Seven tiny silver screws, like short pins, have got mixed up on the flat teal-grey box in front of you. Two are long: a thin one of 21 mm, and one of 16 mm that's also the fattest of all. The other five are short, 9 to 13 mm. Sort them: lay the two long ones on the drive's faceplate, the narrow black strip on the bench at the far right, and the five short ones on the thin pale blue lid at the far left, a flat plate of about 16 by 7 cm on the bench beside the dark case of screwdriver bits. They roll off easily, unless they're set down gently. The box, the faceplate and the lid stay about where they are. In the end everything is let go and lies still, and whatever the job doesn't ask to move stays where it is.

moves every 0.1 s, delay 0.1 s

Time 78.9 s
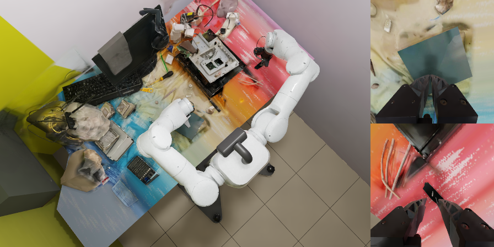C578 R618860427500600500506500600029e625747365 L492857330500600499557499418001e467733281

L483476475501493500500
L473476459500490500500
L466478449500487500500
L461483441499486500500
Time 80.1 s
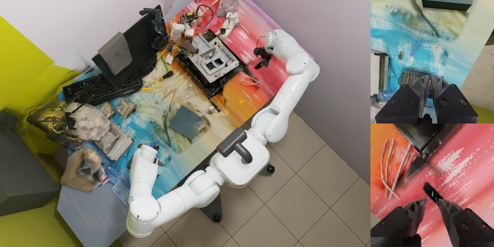C578 R618860427500600500506500600029e625747365 L451843267500600500591500458001e463720215

L459509439500484500500
L458512437499484500500
L457515436499484500500
L460520439499485500500
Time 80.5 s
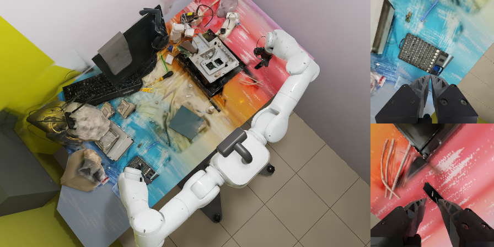C578 R618860427500600500506500600029e625747365 L435847242501600501598499478001e468721204

L462524441499485501500
L470528452499487500500
L475530460499489500500
L483528474500491500500
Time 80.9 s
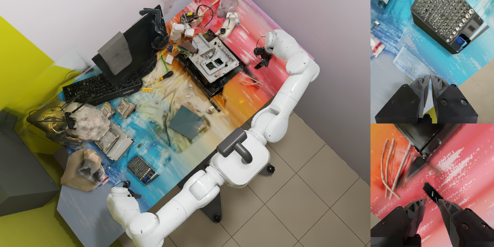C578 R618860427500600500506500600029e625747365 L421857221500600500600500497002e465728200

L488526481499493500500
L494519490500496500500
L496512495500497500500
L498505498
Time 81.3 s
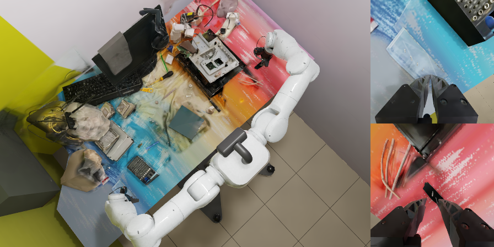C578 R618860427500600500506500600029e625747365 L417866215501600500600499505002e461737198

L499502500
hold
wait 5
L499503499
L498506498
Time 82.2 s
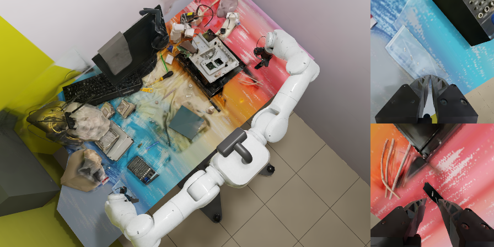C578 R618860427500600500506500600029e625747365 L417867215501600500600499507002e461738198

L499507498
L499506498500501500500
L499504499
L499503500
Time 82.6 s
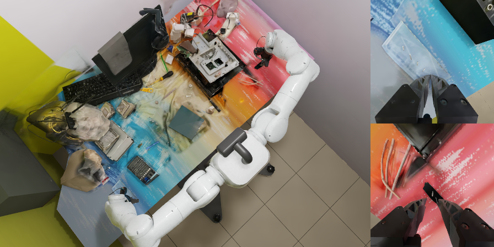C578 R618860427500600500506500600029e625747365 L416870214501600500600499506002e460740197

hold
L501501500
L501500500500500500514
L501500500500500500508
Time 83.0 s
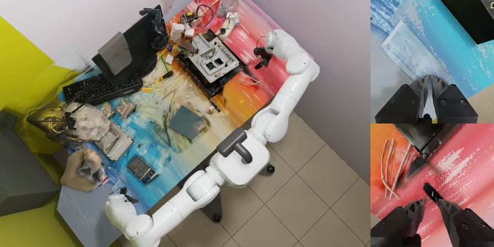C578 R618860427500600500506500600029e625747365 L416870214501600500600499506004e460741197

L500500500
hold
hold
hold
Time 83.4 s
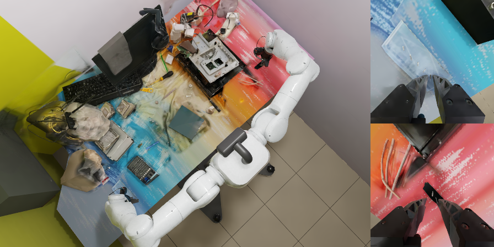C578 R618860427500600500506500600029e625747365 L416870214500600500600499506010e460741197

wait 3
L501497500
L501493500
L500490500500501500520
L500488500500501500520
L500482500500500500511
L500476501
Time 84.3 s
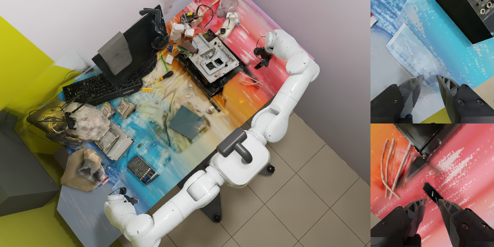C578 R618860427500600500506500600029e625747365 L416866214501600500600499506029e461737198

L499477501
L500480501
L501487500
L500492500
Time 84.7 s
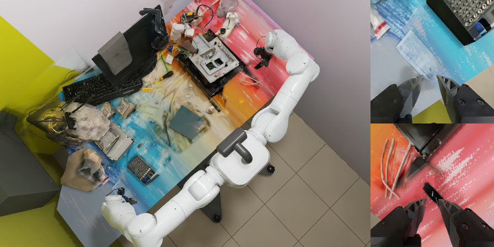C578 R618860427500600500506500600029e625746365 L416858214501600500600499506029e463731200

L501496500
L500498501
hold
hold
